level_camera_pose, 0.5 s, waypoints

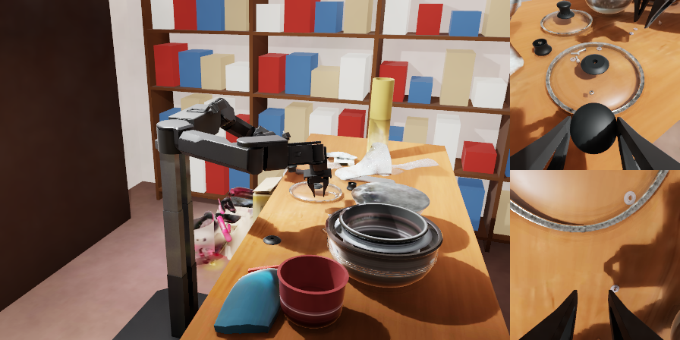R 243 689 1623, 12 99 6, 99 -11 -13, 31. L 155 669 1897, 57 50 -65, -75 0 -66, 46. Base. Camera 758, 0 34 94, 100 0 0
R561672656512599506599489487031 L539667724557550435425500434046 B500500500

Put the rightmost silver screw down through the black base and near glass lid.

R561673631510599486598493518030 L539667724557550435425500434039
